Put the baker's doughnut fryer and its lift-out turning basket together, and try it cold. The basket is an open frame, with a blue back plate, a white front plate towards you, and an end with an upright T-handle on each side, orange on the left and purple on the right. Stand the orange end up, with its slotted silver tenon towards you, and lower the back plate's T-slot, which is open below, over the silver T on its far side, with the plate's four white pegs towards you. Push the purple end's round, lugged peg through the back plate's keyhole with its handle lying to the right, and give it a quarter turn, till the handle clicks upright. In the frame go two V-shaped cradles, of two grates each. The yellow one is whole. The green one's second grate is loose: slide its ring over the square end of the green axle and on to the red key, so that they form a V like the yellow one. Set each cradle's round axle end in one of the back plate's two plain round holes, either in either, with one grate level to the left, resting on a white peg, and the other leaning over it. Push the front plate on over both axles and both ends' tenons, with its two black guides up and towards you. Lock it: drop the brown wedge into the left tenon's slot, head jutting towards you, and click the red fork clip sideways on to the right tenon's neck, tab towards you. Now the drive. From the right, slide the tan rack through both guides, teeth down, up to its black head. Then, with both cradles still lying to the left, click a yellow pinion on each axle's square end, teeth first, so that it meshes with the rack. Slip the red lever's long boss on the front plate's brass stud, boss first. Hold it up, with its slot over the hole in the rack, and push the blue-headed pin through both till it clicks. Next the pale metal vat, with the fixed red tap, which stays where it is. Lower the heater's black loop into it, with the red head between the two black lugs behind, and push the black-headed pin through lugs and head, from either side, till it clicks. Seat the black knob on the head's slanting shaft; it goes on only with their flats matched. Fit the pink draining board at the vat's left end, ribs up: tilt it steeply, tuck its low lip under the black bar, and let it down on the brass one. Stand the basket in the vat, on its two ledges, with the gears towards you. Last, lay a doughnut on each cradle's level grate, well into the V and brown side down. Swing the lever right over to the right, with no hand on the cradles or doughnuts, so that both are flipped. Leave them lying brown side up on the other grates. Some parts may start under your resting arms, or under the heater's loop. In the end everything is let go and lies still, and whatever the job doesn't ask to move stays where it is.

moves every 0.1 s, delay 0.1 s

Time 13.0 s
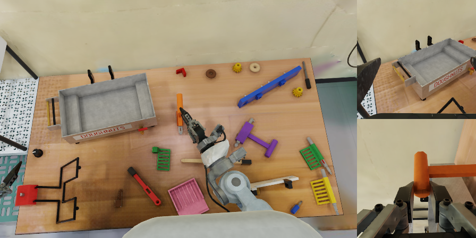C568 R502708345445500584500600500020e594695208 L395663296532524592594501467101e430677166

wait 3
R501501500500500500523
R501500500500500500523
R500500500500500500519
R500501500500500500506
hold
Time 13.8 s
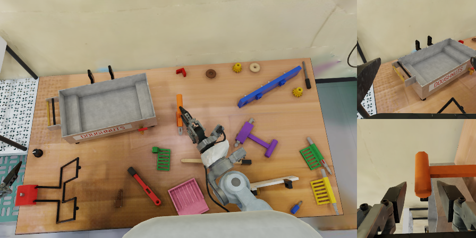C568 R502708345445499584500600501040e595695208 L395663296532524592594501467101e430677166

hold
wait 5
R504501494
R507500488
R514500478
R519499473
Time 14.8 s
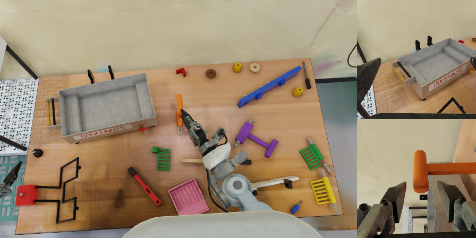C568 R504709342445499583500600501041e597693206 L395663296532524592594501467101e430677166

R533502481497501493500
R545502491496501486500
R554498508495500478500
R555500518492498472500
R551494526491498470500
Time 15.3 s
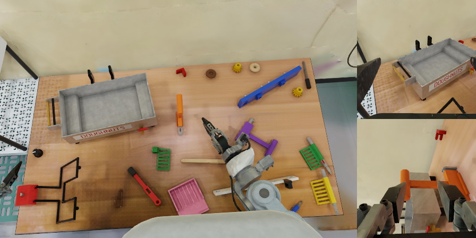C568 R525713338447521582525596492041e613682202 L395663296532524592594501467101e430677166

R546493529491500469500
R542494530488505472500
R542496531485509474500
R537496531484512477500
R536496533484515479500
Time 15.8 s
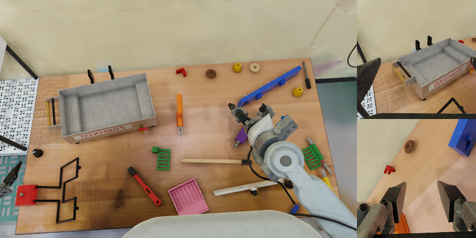C568 R551715352478563574568565465041e622678226 L395663296532524592594501467101e430677166

R534501532484517479500
R535503532485517478500
R535507532487518478500
R538510533488520477500
R562514532490523471500e516332634
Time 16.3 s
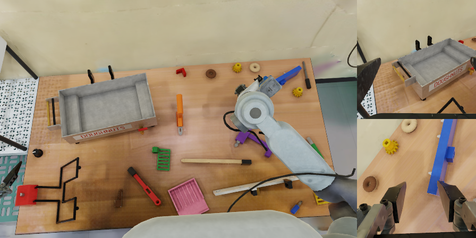C568 R560717366518581557571530436041e612676265 L395663296532524592594501467101e430677166

R588516535492530466500e481349618
R603511533496531466500e470379590
R602497535500529470500e465410564
R577486529504519479500e476444535
R534485517504506491500
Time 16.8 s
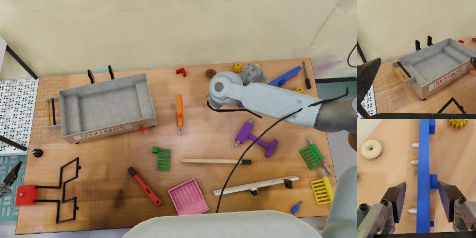C568 R579726376556574538554502416041e607637301 L395663296532524592594501467101e430677166

R503500500
hold
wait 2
R502504501
R505508503
R511514505
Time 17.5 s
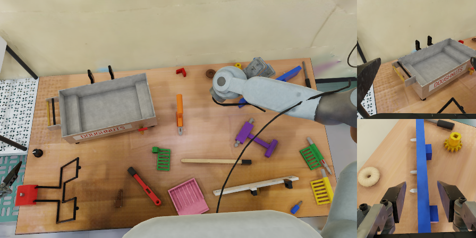C568 R584724379560570538552501415041e606632303 L395663296532524592594501467101e430677166

R514517507e498502501
R514516507e497500501
R514511508
R510509506
R508509503
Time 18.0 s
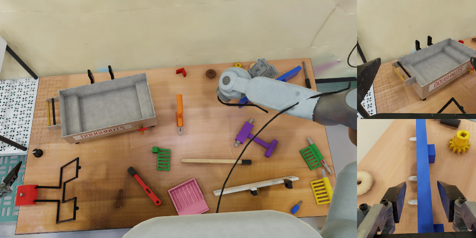C568 R590731382560570538552501415041e605634303 L395663296532524592594501467101e430677166

R505506502
R503503501
R501502500499500500460
R500501500499500500460e497493503
R500500501500500500471e497493503
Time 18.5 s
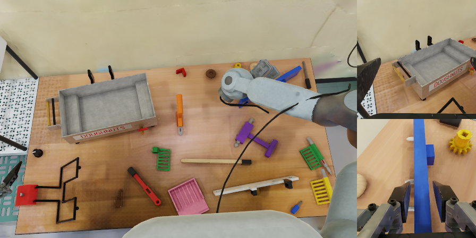C568 R592734383560571537552500415022e605635303 L395663296532524592594501467101e430677166

R501498502500500500485
R501499501500500500485
R500499501500500500485
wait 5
R500492501
R500486501
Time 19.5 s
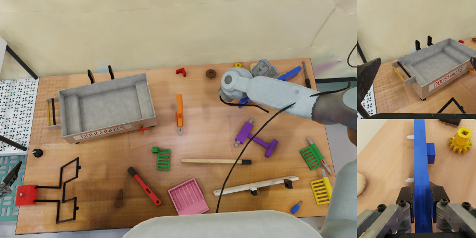C568 R592734383560571537552500415016e605633304 L395663296532524592594501467101e430677166

R506475501
R512469500
R519459497501492500490
R522454494501484500490
R504463488500475500490
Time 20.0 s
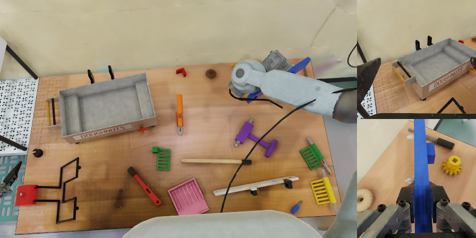C568 R598719383557571541558500419016e614625299 L395663296532524592594501467101e430677166

R481473486500469501490
R467486485499466501490
R469492487500466500490
R470498488500467500490
R473500489499468501490
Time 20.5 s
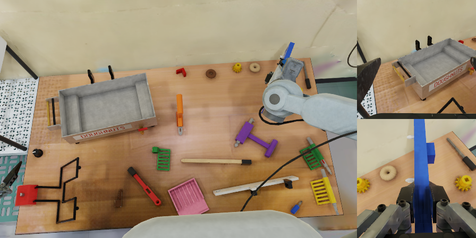C568 R589709378526571566593500463016e634615280 L395663296532524592594501467101e430677166

R475500491499468501490
R478500493500468500490
R478501493500468500490
R480502494500469500490e510504477
R483502496501470500490e506505485
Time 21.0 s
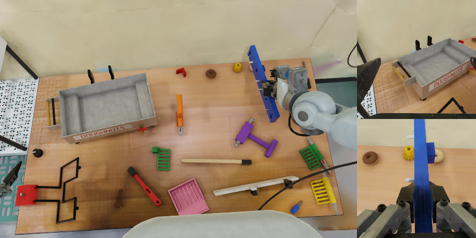C568 R574710373483571568597500525016e642613265 L395663296532524592594501467101e430677166

R483503497500470501490
R482504497500469500490
R484505499501469499490
R482505500501469500490
R481506501500469500490
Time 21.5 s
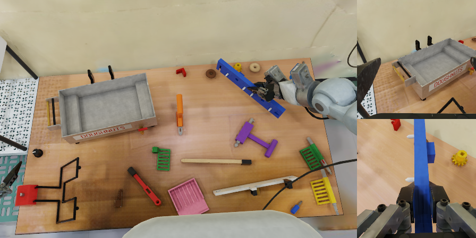C568 R562712369447571546566501575016e641613267 L395663296532524592594501467101e430677166

R480507501501470500490e481509536
R478509500501469500490e476514539
R473512499500469500490
R469512501501469500490
R466516501501478500490
